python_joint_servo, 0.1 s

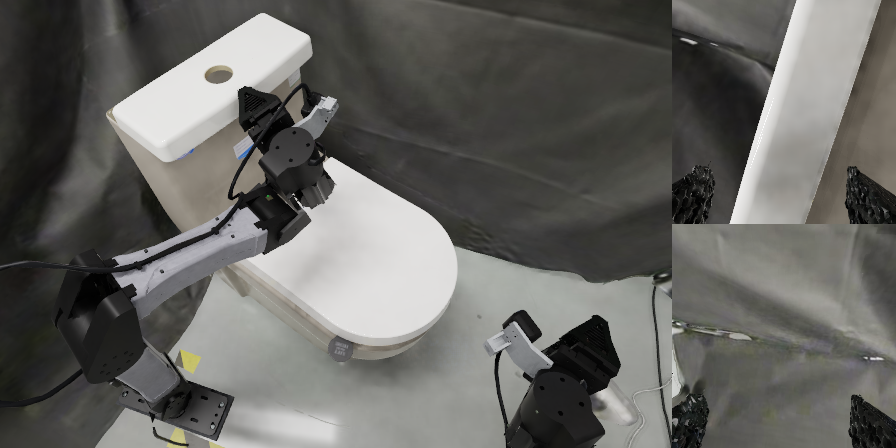R joints 37 36 34 -15 60 -76, 252 -304 578, 90 -40 -15, 14 -5 99, 70. L joints -30 94 77 32 -81 88, 423 262 686, 63 77 3, 24 -15 -96, 66. Camera -6 0 1156, 48 13 -86, 30 -95 2
right.servo_j([0.648, 0.632, 0.600, -0.264, 1.041, -1.329])
right.gripper.move(0.070)
left.servo_j([-0.522, 1.647, 1.336, 0.560, -1.410, 1.529])
left.gripper.move(0.066)

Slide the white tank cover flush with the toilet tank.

left.servo_j([-0.518, 1.684, 1.314, 0.398, -1.424, 1.612])
